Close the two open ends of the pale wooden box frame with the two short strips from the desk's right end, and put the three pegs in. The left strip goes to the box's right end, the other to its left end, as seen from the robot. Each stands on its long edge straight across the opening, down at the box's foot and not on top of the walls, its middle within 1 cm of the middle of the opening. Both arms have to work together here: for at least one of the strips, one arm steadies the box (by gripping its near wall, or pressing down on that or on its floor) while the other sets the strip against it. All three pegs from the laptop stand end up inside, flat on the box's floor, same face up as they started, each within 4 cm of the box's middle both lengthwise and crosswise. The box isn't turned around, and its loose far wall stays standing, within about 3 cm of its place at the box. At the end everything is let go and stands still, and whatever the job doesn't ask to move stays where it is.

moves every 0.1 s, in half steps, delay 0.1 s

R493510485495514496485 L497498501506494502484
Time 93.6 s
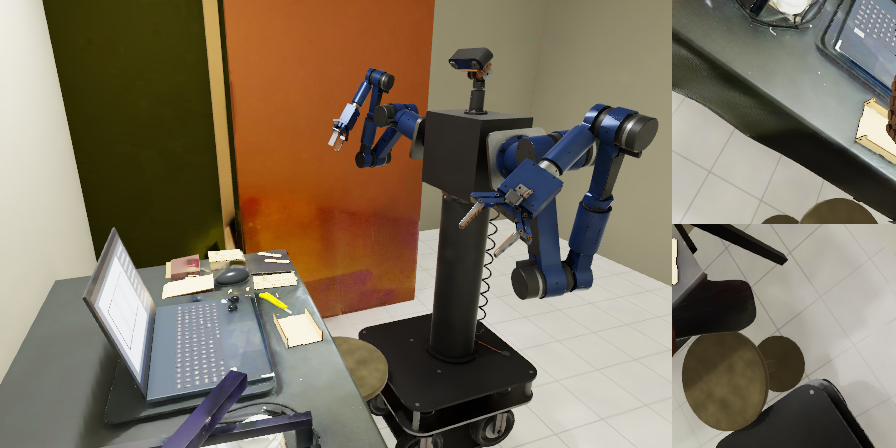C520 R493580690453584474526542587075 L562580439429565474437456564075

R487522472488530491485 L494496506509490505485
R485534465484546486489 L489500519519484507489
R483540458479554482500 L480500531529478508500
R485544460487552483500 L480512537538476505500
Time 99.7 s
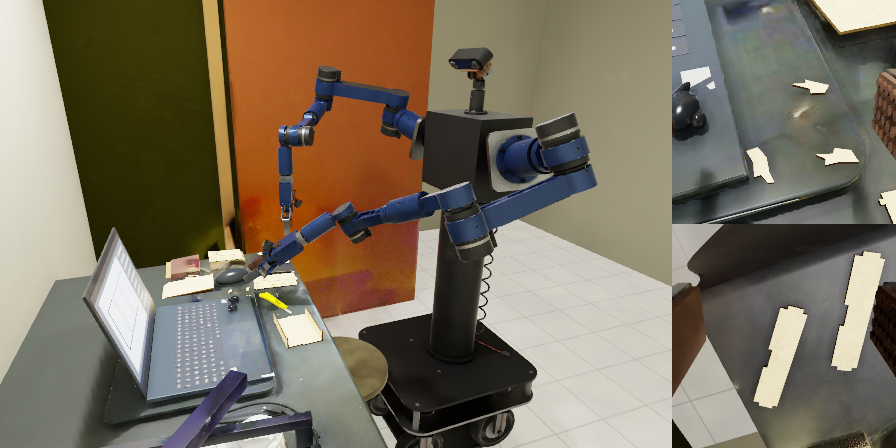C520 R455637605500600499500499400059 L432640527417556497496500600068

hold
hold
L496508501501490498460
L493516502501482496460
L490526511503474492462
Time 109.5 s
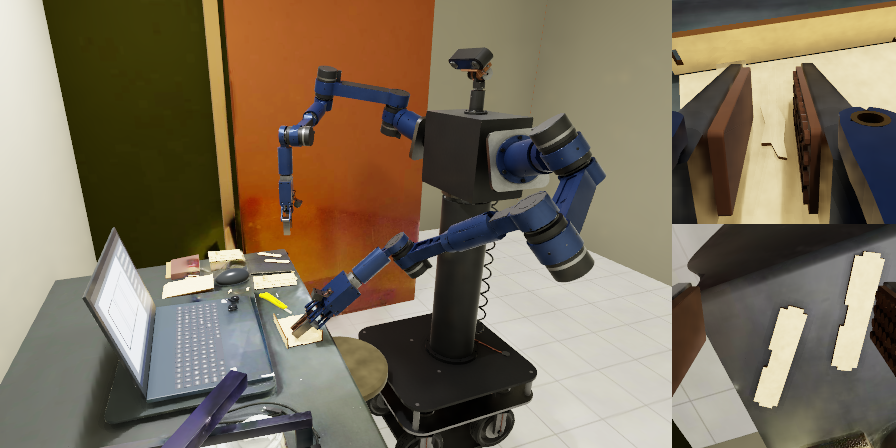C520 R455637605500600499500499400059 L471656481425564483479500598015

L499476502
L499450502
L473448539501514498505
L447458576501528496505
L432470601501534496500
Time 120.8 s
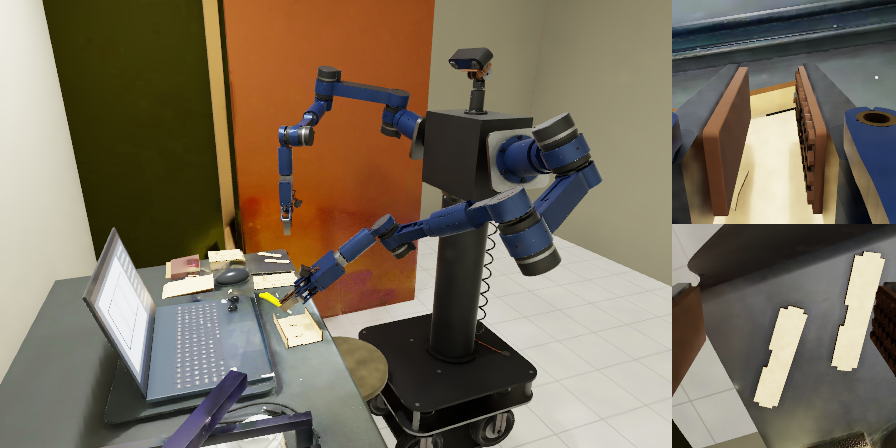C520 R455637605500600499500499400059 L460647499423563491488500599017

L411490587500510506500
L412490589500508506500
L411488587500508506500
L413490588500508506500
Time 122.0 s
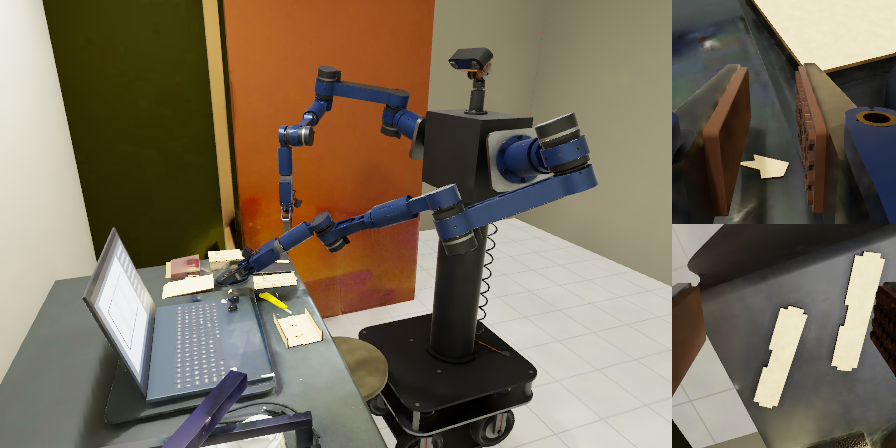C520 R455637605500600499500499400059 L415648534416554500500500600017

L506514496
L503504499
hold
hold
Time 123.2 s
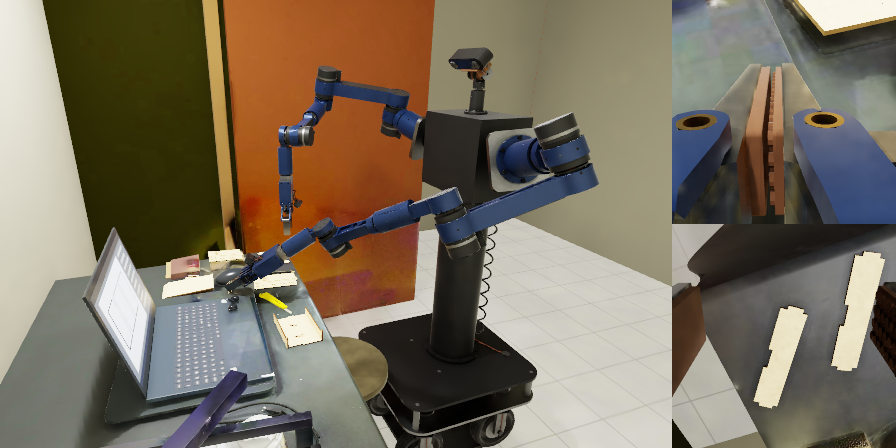C520 R455637605500600499500499400059 L418653532417556499499500600001

L500506500500500500505
L499504502500500500505
L500500500500500500505
L502500501500500500505
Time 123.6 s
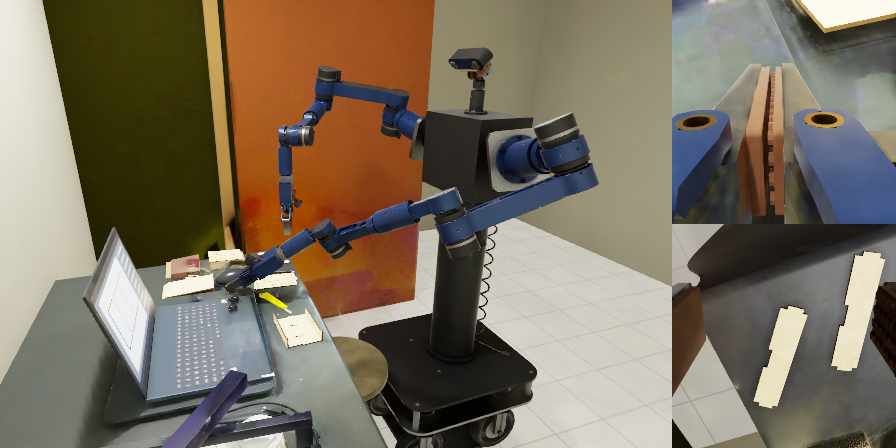C520 R455637605500600499500499400059 L417653532417556499499500600001

L500502500500500500505
L500502500500500500505
L502500501500500500505
L511500500500506500505
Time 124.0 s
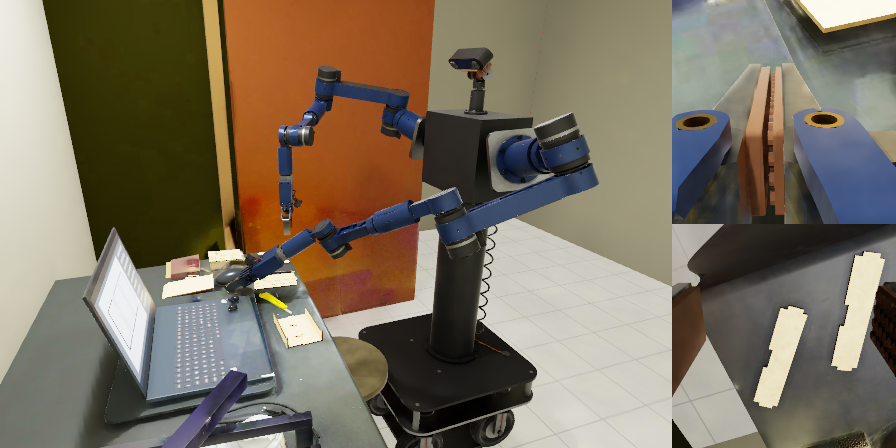C520 R455637605500600499500499400059 L417653532417555499499500600001

L518500498500512500505
L520502490500514500505
L522500491500514500505
L520500490500514500505
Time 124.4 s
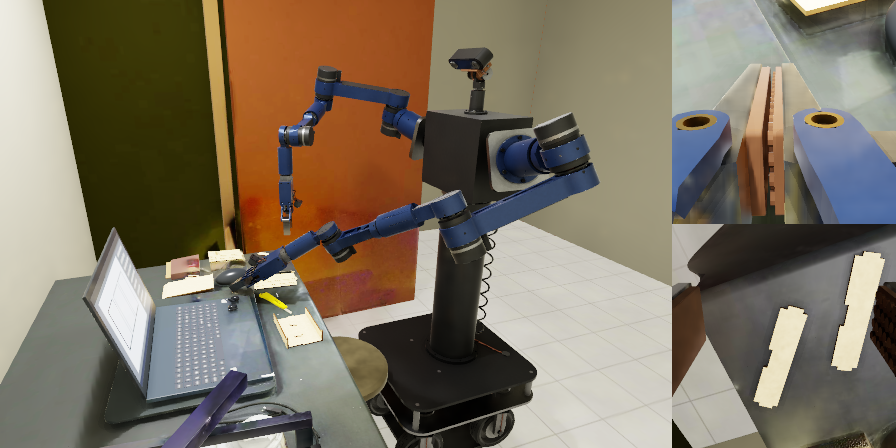C520 R455637605500600499500499400059 L422653533417555508510500600001

L520502492500512500505
L522502493498512499505
L522500493500514500505
L522500493500514500505
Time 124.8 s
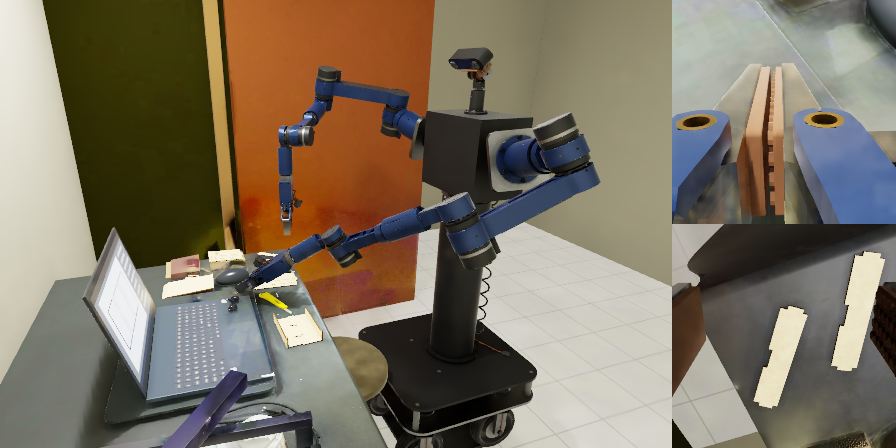C520 R455637605500600499500499400059 L426653532418555517520500598001

L522502491500512500505
L513490494500508500505
L504480495500502500505
L498478499501488498529
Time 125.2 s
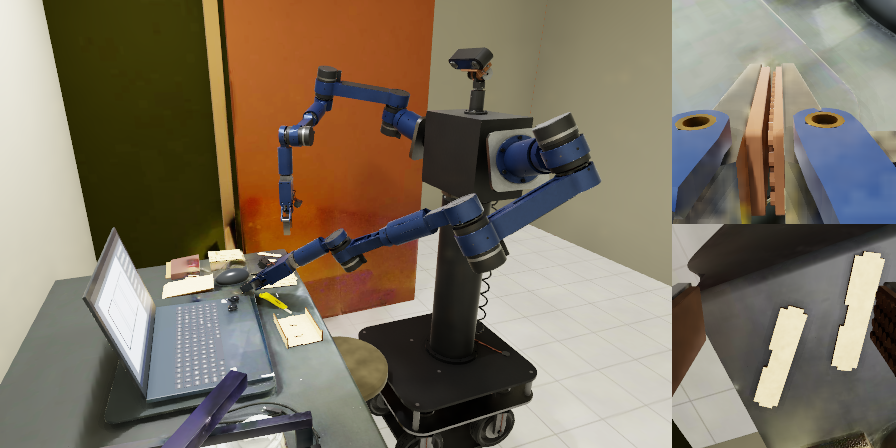C520 R455637605500600499500499400059 L429652531420556522526500597001

L496482501499480496529
L492488510501458492520
L486494510502434488500
L490494522501444492500
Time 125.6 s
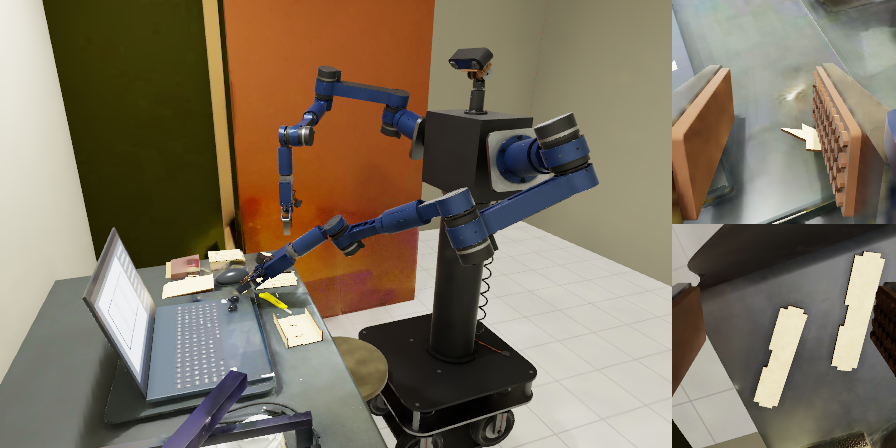C520 R455637605500600499500499400059 L427650529421561494492499600030

L494494523499458496500
L495496513501472498500
L500496517500486500500
L506510506
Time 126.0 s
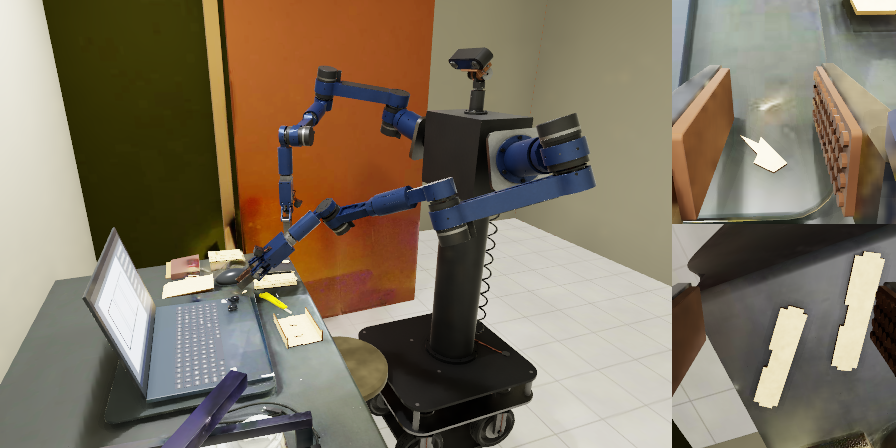C520 R455637605500600499500499400059 L426649532425562477470499595030

L509518499501498498500
L505514498
L503502499
hold
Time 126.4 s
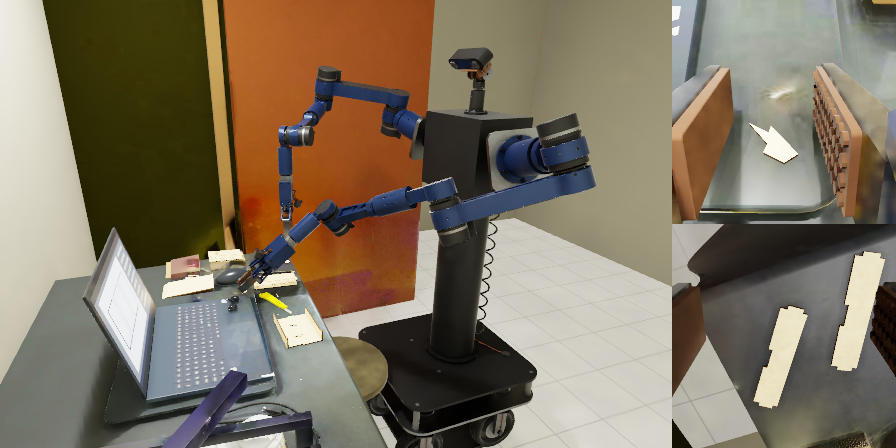C520 R455637605500600499500499400059 L427651531426563476469499595030

hold
L501504498
L501508498
L503510499501500498500
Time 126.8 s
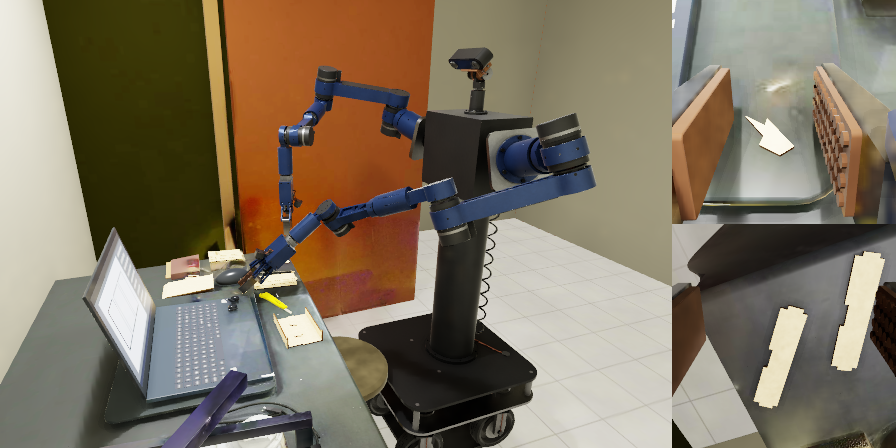C520 R455637605500600499500499400059 L427652531426563476469500595030

L504508499
L504506499
L503506499
L501506496
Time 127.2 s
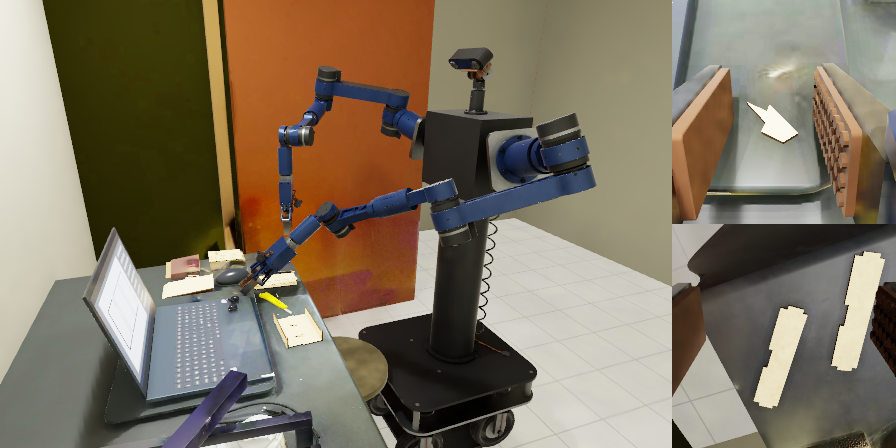C520 R455637605500600499500499400059 L428654531427564477469499595030

L503506499
hold
hold
hold
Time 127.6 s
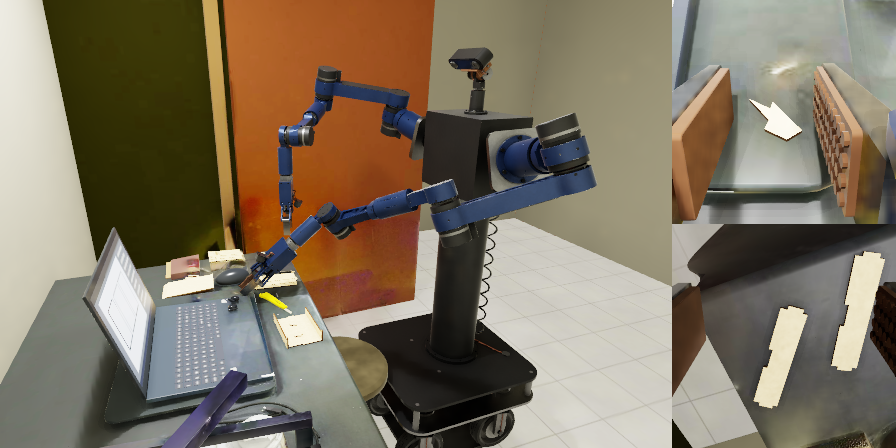C520 R455637605500600499500499400059 L428654531426564476469500595030

hold
L501498498499500497479
L501498498499500497479
L500498500500498500486
hold
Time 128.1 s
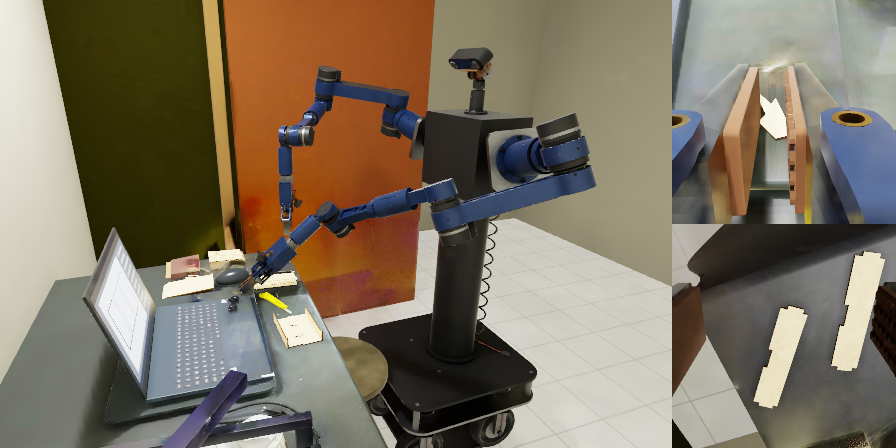C520 R455637605500600499500499400059 L428654532427564477469500595009

hold
hold
L500496500
L500490500
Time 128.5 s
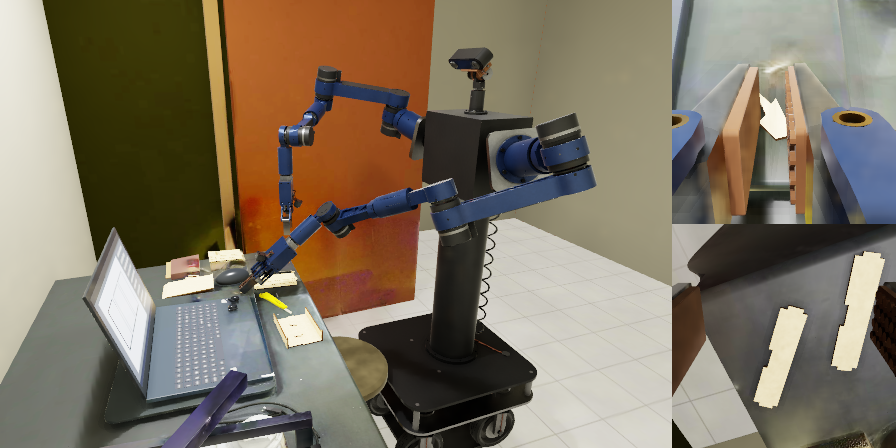C520 R455637605500600499500499400059 L428654532427564476469500595010

L500484500
L499482497
L498486499
L500494500
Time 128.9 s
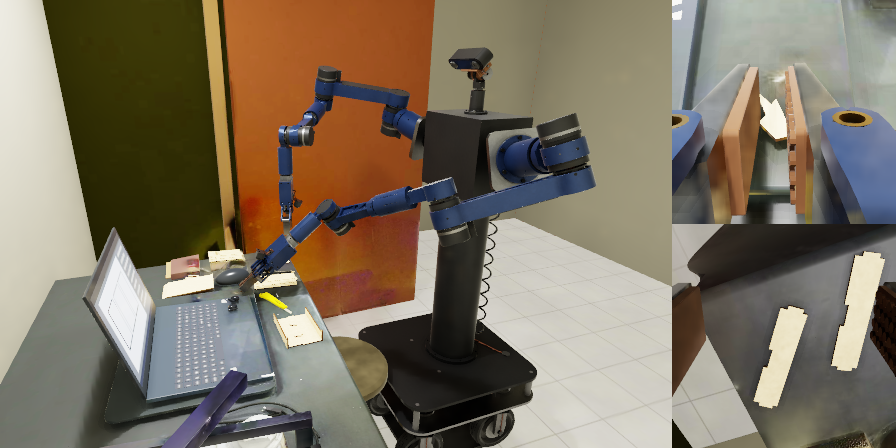C520 R455637605500600499500499400059 L428652531427564476469500595010

hold
hold
hold
R483512488500504500469 L510488502
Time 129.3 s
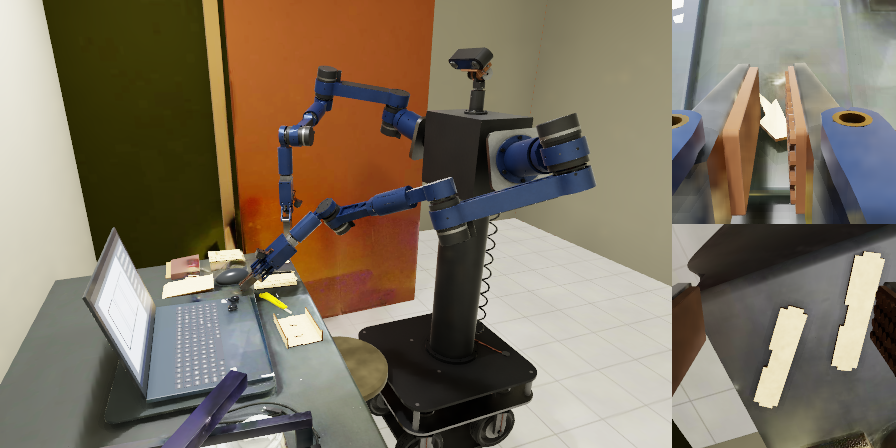C520 R455637605500600499500499400059 L428652531427564476469500595010

R466526475500508500468 L520476503
R449546458502512501477 L541478474
R435558445500516500500 L560484447501502498500
R454558456500512500500 L571492415
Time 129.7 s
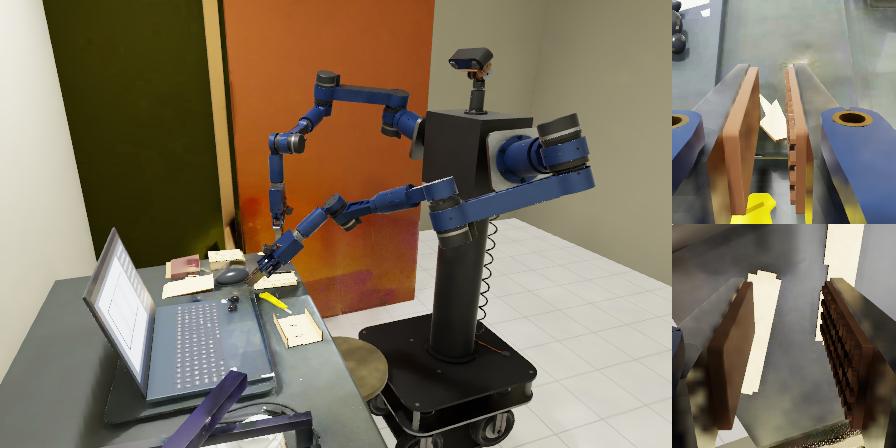C520 R445644598500600500492500400025 L435648529427565476469500595010

R473554473500506500500 L578498403
R490548486 L581502400
R499544496 L583500400
R502524501 L582500402
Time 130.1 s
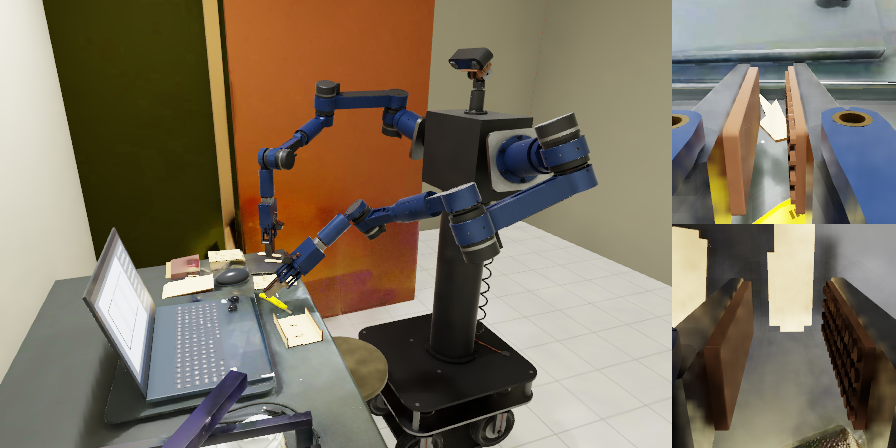C520 R440656593500600499488499401026 L454647508427565477470500595010

R502508501 L582500402
L571504415
L558508427499498502500
L537524456
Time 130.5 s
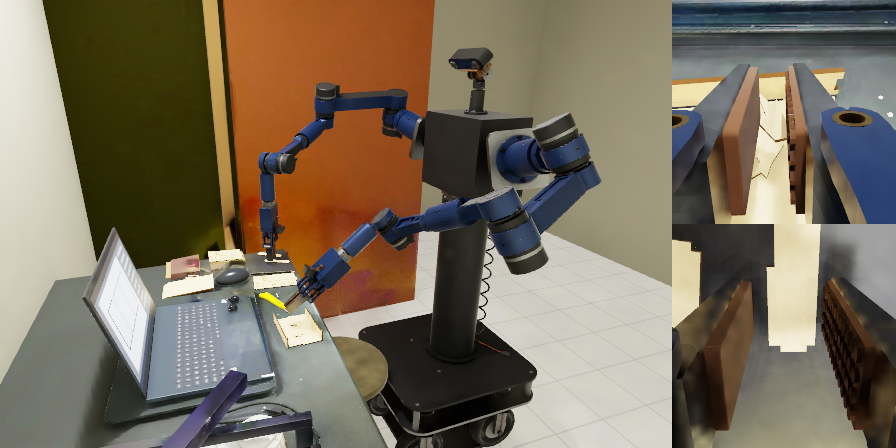C520 R440657593500600500488500401026 L469647491427564476469500595010

L520540475
L507540492
L503538497
L501524503500500500508
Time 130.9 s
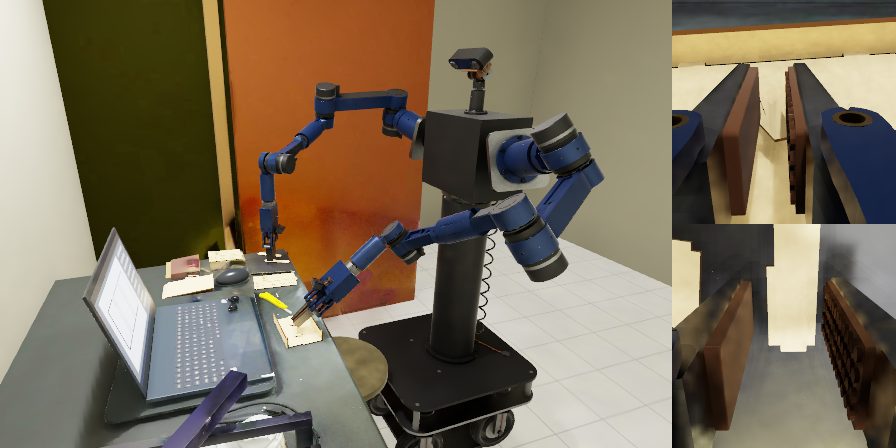C520 R440657593500600500488500401026 L471655487427564476468500595010

L501510503498500499508
L500502500498500499506
hold
hold
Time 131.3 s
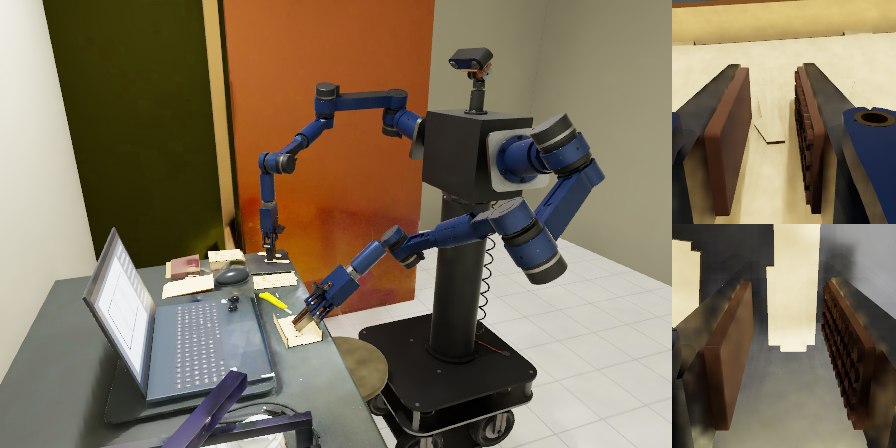C520 R440657593500600500488500401026 L471656488427564476468500595016

hold
R496502499
R495506496
R497508497
R500510500
R500508500
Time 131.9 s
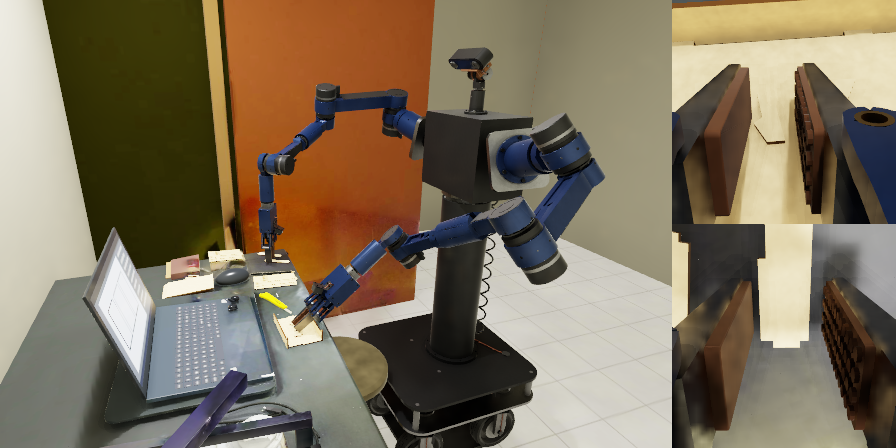C520 R440658593500600499488499401026 L471656488427564476469500595016

R500506500
R500506500
R500506500
hold
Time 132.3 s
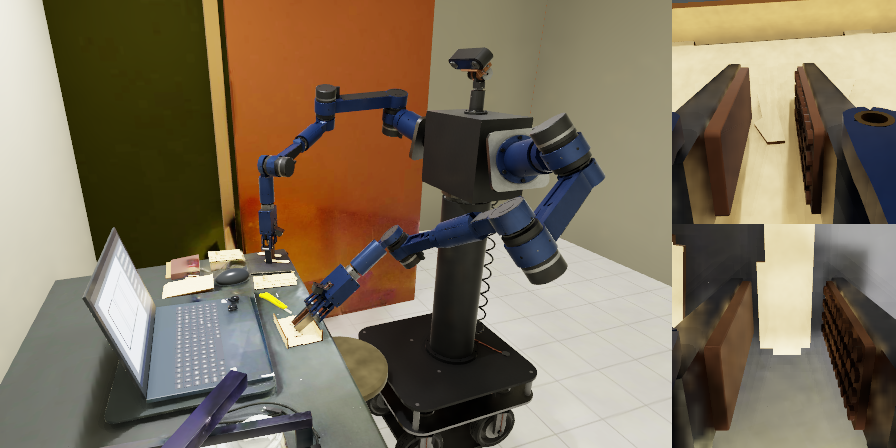C520 R440659593500600499488499401026 L471656488427564476469500595016

hold
hold
hold
R500502500
R502504501
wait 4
R500500500500500500489
R498496499500500500489
R497496501500500500491
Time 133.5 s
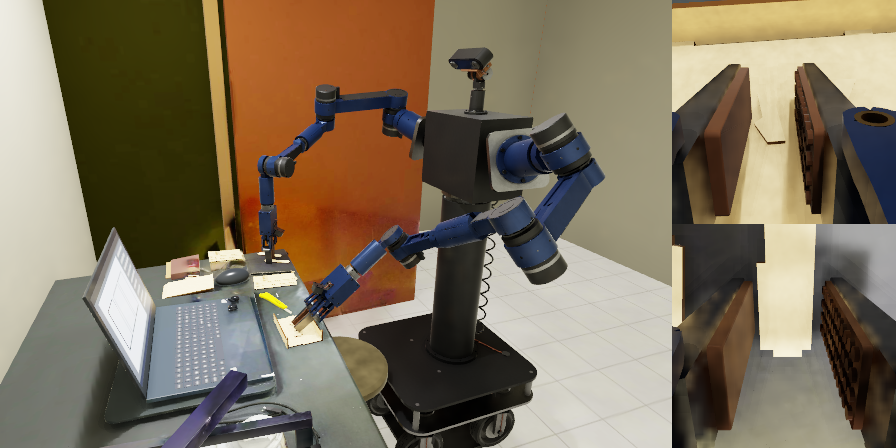C520 R440659593500600500488500401018 L471656488427564476469500595016

hold
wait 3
R500482500 L500480500
R502464501 L500458500
R504456482490494498500 L498440506503502499500
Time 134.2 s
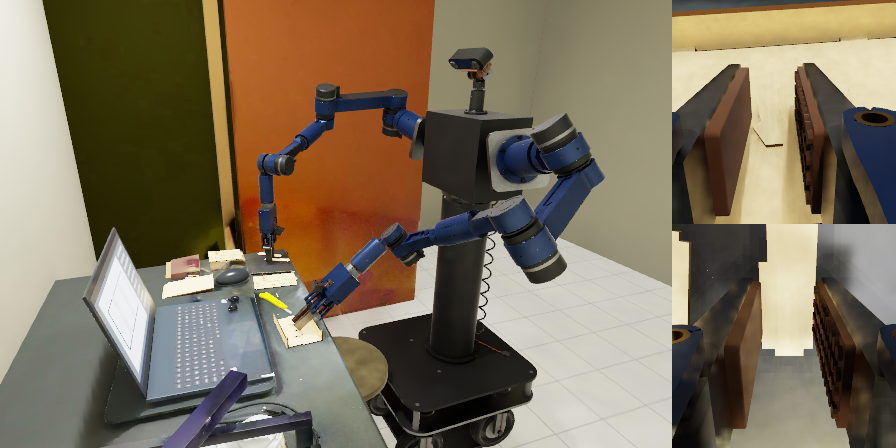C520 R440656593500600499488499401018 L471653488427564476469500595016

R509456463478488496500 L498434512504502499500
R517468436458478493500 L493444549516504497520
R523480413441468492500 L488458585527506495520
R524484417441470493500 L484466609534508495513
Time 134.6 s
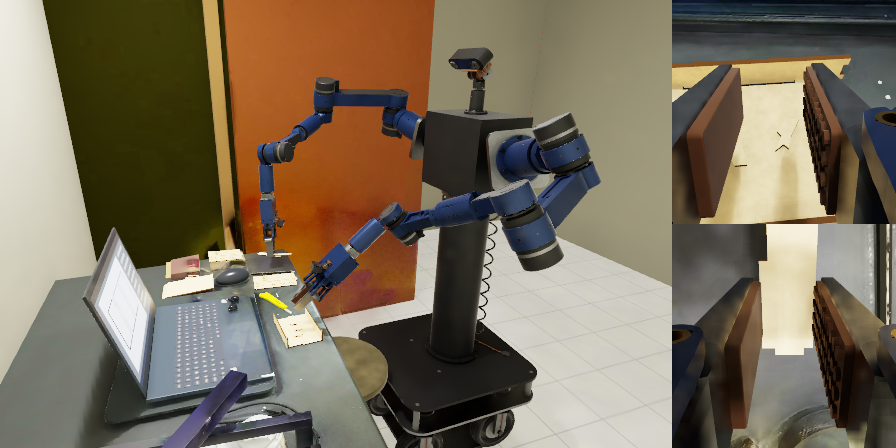C520 R444648578507595470505469405018 L470642497429569485471490595034

R522488421442474496500 L484474620536510494500
R520490427445480499500 L485476622537510492500
R521492431451484501500 L485474622537508492500
R521494435456486503500 L486476610532508493500
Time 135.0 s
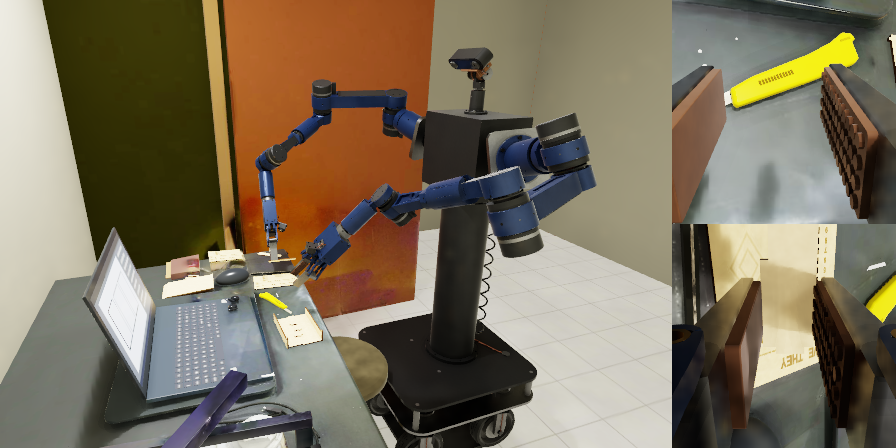C520 R449645561516575436522434428018 L467637524433573510476465591035

R521494435459488502500 L488480598530508494500
R519494441463490503500 L492486569521504495500
R516496444467492503500 L494492547514502497500
R515498459478494503500 L496494524507502498500
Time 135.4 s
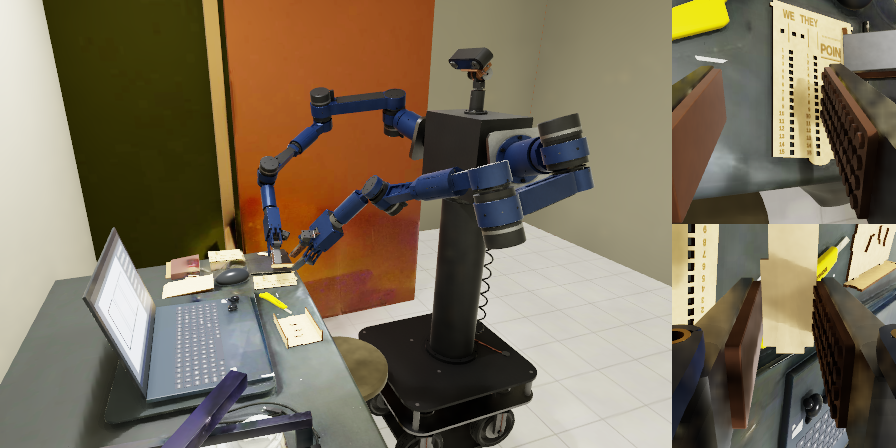C520 R452643548519555419530418452018 L465634539436573525478452585035

R511500470485496501500 L500498506
R505500485491498501500
hold
hold
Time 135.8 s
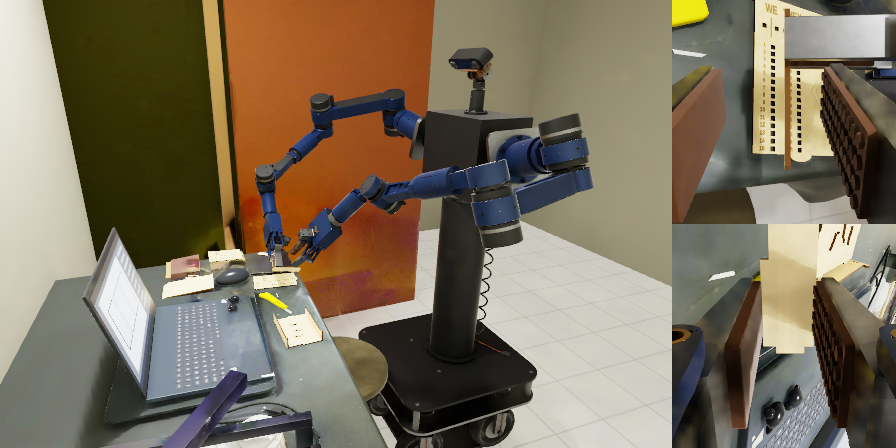C520 R453643545520549415532415458018 L465634540436573526478451584035

hold
hold
L493516512500502500482
L486534527499502502482
L487538529499502502488
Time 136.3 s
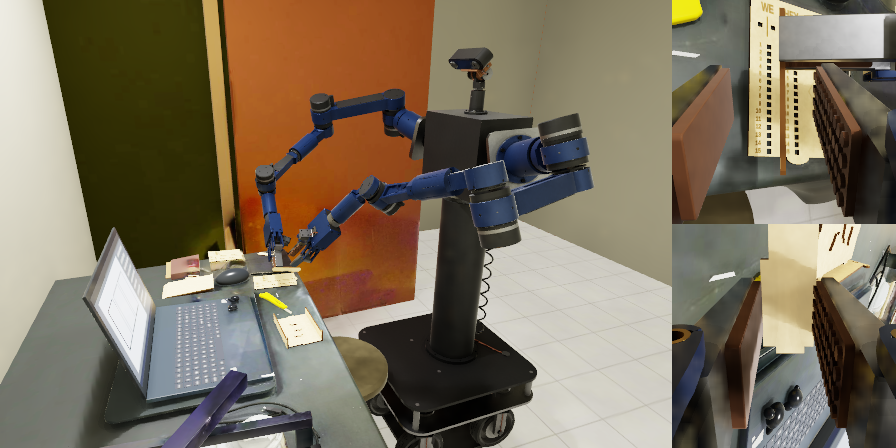C520 R453643545520549415532415458018 L464635542436572526479451584023

L490534526
L489530519
L492528516
L495516509
